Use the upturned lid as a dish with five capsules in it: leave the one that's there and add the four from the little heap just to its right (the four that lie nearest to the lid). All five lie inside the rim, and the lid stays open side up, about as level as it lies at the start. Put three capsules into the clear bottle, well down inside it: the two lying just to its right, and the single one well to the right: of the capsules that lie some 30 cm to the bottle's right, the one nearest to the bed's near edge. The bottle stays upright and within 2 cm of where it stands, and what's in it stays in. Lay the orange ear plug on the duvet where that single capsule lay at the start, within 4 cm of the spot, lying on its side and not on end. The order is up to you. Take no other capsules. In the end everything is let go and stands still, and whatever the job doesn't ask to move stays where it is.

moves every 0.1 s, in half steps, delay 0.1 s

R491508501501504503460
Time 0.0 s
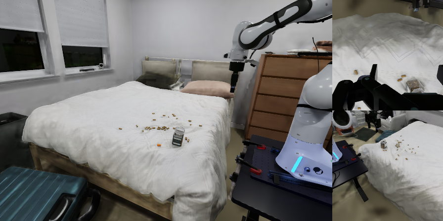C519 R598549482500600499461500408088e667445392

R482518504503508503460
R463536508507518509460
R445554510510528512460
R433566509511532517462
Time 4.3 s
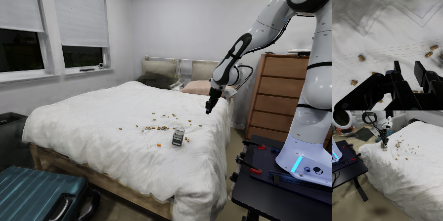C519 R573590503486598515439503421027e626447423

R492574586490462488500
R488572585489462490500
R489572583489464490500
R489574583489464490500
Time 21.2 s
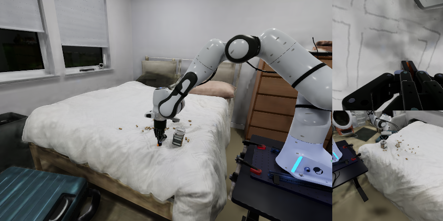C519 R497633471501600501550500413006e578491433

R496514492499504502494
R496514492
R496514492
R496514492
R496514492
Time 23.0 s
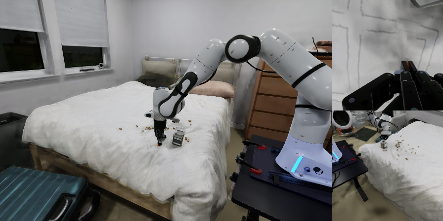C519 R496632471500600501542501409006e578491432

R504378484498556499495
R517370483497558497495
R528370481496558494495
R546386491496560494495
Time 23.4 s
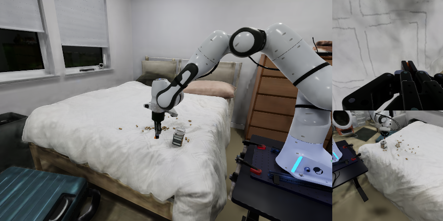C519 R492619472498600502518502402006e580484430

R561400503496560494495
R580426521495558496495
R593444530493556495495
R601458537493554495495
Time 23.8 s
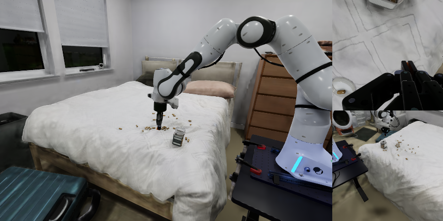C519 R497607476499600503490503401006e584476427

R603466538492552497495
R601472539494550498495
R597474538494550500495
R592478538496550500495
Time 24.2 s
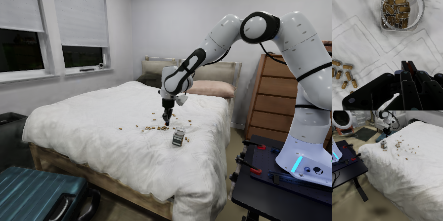C519 R509604486501600502466503406006e588472428

R590482540495550502495
R587486541495550502495
R585492540496550505495
R583496541496550505495
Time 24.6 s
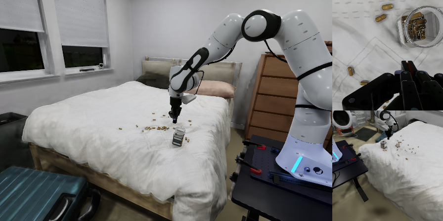C519 R521604495502600501445502417006e592469430

R581500541496550505495
R579504540497548503495
R579508540497548503495
R577512541499548504495
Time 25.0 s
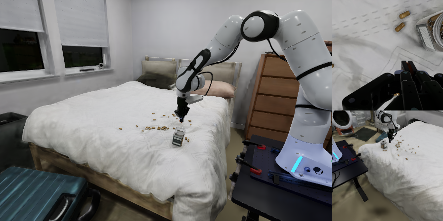C519 R531606503502600501429502430006e594469432

R574516542499548504495
R573520546499548504495
R572522548499550504495
R571524550499550504495
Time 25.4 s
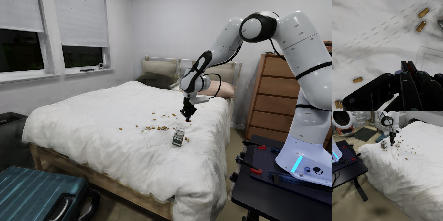C519 R544609512502600501413502450006e595470436

R571524550499548504495
R569524551499548504495
R569524551499548504495
R565524554499548502495
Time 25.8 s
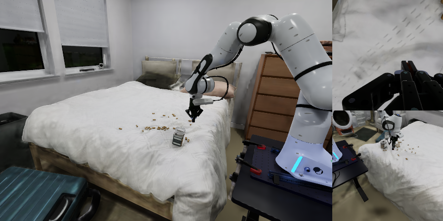C519 R555613521501600500404501471006e596472440

R564524558499548502495
R561524559499548502495
R558524558499546504495
R538518542499536504495
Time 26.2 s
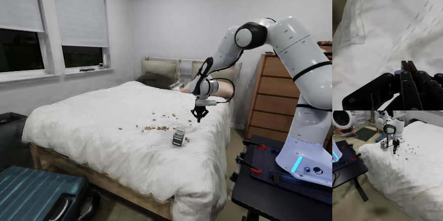C519 R567617529502600500400502493006e597475445

R529518536499530504495
R522516532499528504495
R513510522499522504495
R505518517499516504495
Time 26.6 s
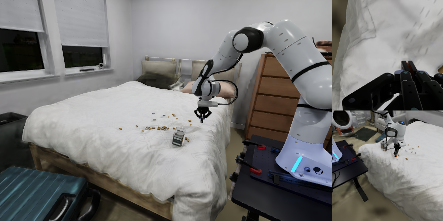C519 R573620535501600500400501507006e598478449

R498522510497510503495
R493524508497506501495
R492526505499506504495
R490524503499506504495
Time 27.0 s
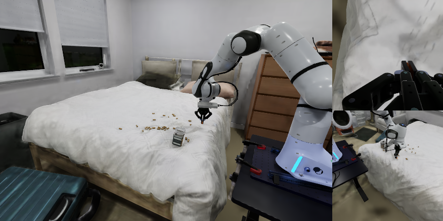C519 R574623537502600500401502511006e597481450

R491522501499506504495
R489516500499504504495
R489514500498504506495
R489514500498504506495
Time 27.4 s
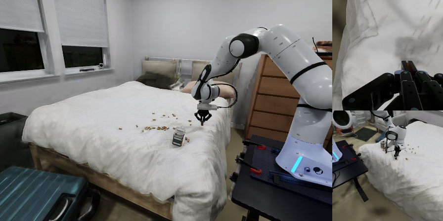C519 R574627537503600500401503511006e596483451

R489510500498504506495
R489506500498504506520
R489502500500504506520
R489500500500504506519
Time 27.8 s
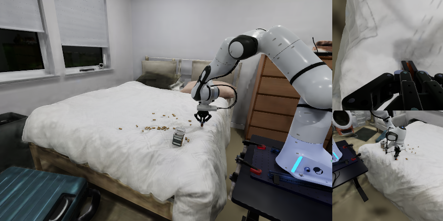C519 R574628537503600500401503511006e596485452

R490500498498504506510
R491500497498504506500
R491498497498504506500
R491498497498504506500
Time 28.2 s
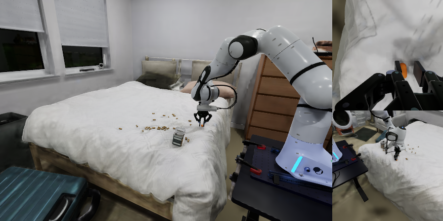C519 R574628537503600501401503511026e596485452

R491498497498504506500
R491498497498504506500
R491498497498504506500
R492498497498504506500
R494498498
R496496499
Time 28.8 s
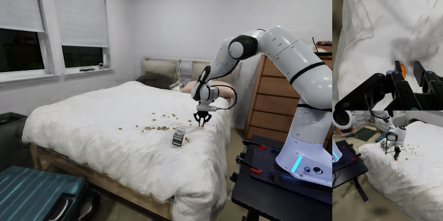C519 R573629537501600500401501513026e596485452

R498496499
R499496497
R499496497
R499496497
R499496497
R499496497
R499496497
R499496497
R499496497
R499496497
R499496497
R500496496
R501498496
R501498496
R501498496
R501498496
R501498496
R501496496
R501496496
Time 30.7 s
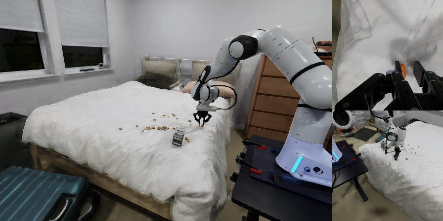C519 R573629537500600500401500513026e596485453

R501498496
R501498496
R501498496
R503498497
R505486493
R505472491
R499458478
R496446464496500500500
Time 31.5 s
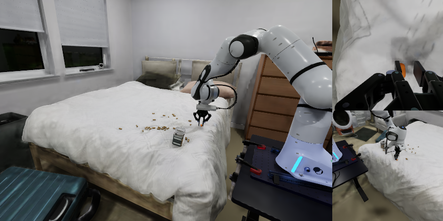C519 R572627538499600500401499513026e597484452

R482454440492500499500
R469466422490500498500
R460482411488500498500
R454492406487502500500
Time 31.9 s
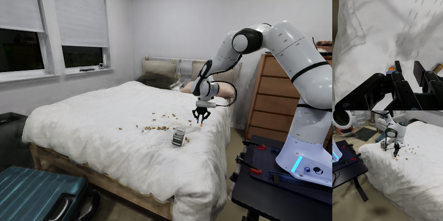C519 R568621532497600498401497512026e598479449

R451496407487504500500
R452496410487506500500
R453496412485508499500
R453494412485508499500
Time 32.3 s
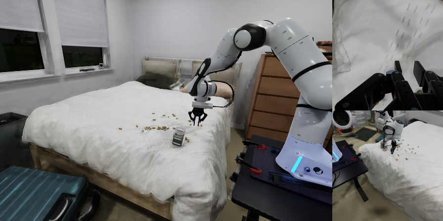C519 R560621522496600492401496510026e596476445

R453494414487508500500
R453494414487508500500
R453494414487508500500
R456494418487508500500
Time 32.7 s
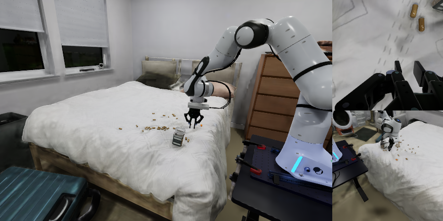C519 R550620509493599486401495511026e595474442

R472496438490508498500
R479502447492508497500
R484508456492508497500
R487512459493508495500
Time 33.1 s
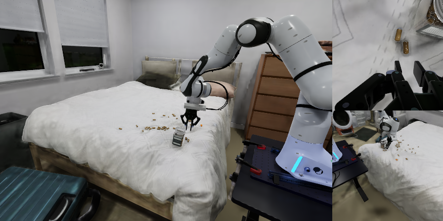C519 R543620500491598481401493511026e594474440

R492518469495508496500
R498524478496508494500
R503528486498508495500
R503532492498508495500
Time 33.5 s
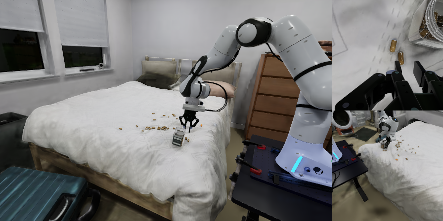C519 R541621496491597479401493512026e594474439

R504532495498506493500
R504532500500506494500
R501534503500506494500
R500532506501506496500
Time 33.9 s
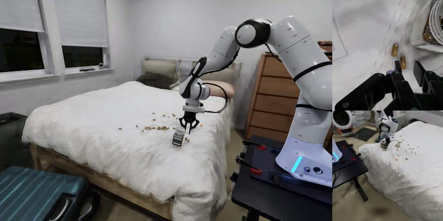C519 R541623494491597478401494512026e593475440

R499528508501506496500
R498524512501506496500
R497522514503506497500
R497520514503506497500
